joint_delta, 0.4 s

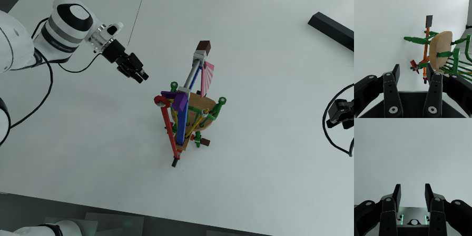R joints 29 -32 -21 -130 -12 101 11, 407 -383 310, 0 0 -100, 5 -100 0, 39. L joints -8 25 3 -95 -48 96 37, 587 200 162, -28 -73 -63, -24 -58 78, 50. Camera 140 8 756, 45 5 -89, 14 -99 1

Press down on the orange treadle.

R500500500500500500500501 L507463510462521481510499
